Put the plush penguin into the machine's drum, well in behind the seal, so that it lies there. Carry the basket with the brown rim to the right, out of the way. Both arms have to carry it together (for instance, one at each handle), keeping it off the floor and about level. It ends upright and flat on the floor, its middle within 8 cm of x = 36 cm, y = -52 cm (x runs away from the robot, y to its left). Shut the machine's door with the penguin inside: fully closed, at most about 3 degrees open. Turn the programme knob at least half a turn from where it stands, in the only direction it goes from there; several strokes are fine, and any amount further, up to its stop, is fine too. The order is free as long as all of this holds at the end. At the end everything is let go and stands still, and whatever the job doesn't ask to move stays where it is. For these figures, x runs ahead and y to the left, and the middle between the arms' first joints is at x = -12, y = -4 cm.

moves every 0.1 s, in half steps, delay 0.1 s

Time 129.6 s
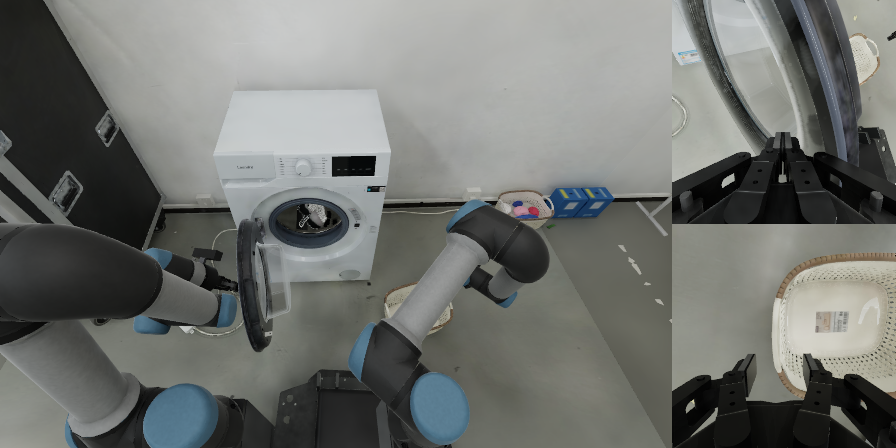C551 R633819417494600498405494471043 L428727368545586525587464467001

L632500536518480505499
L629500548518480505499
L627500554520482505499
L621500564520482507499
L618500572520484507499
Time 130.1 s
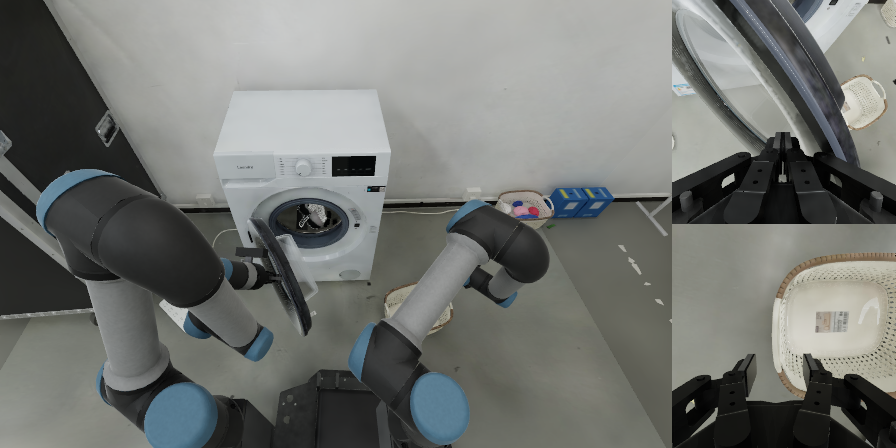C551 R633819417494600498405494471043 L458727378535582544593473476001

L608500585520484507499
L605498591520484505499
L595498599520484505499
L589498606520486507499
L578500610518488507499
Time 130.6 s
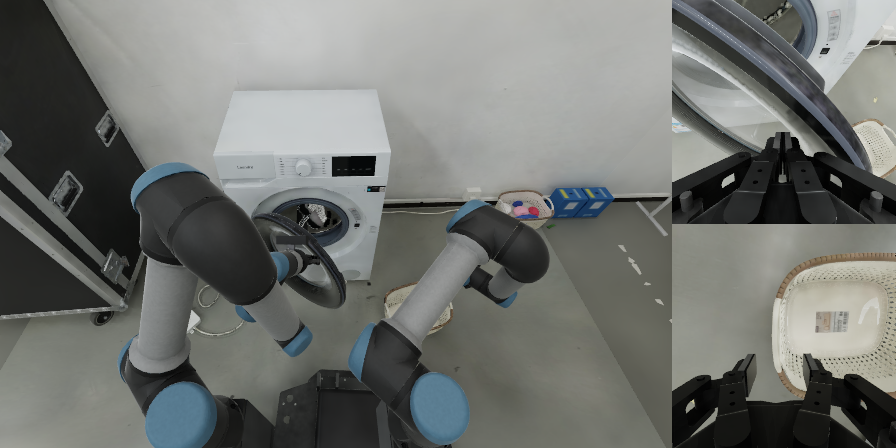C551 R633819417494600498405494471043 L481727399524575561597481485001

L572500611518488507499
L557500607516490505499
L549500604516490505499
L537500592512492505499
L530500585512492505499
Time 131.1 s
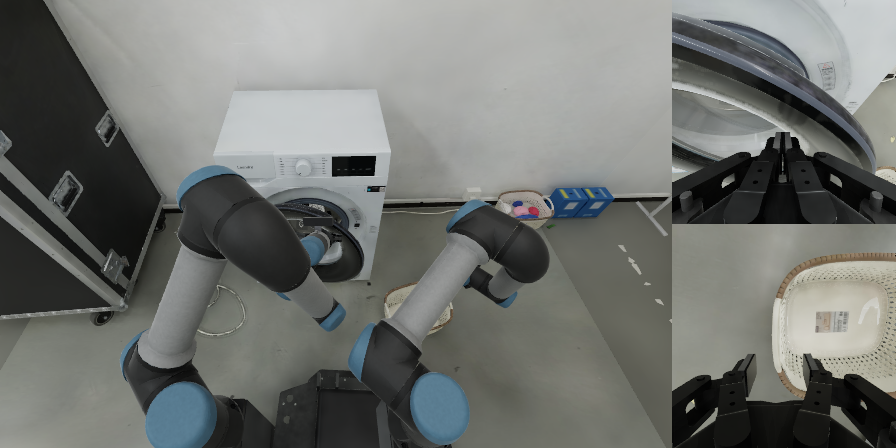C551 R633819417494600498405494471043 L495727424515567573599488491001

L520500571510494503499
L515500565508494504499
L509500554506496504499
L508500550506496504499
L504502540
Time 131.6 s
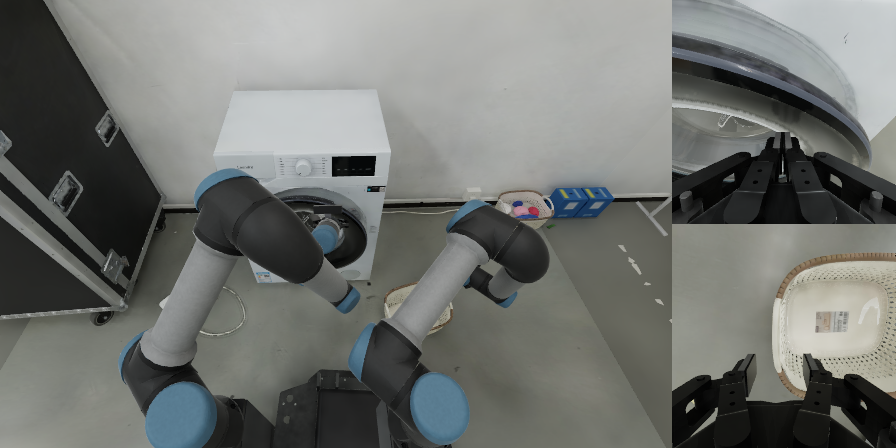C551 R633819417494600498405494471043 L499727439509562578599491495001

L504500536504498502499
L501500528
L503500524
L501502516
L501502512
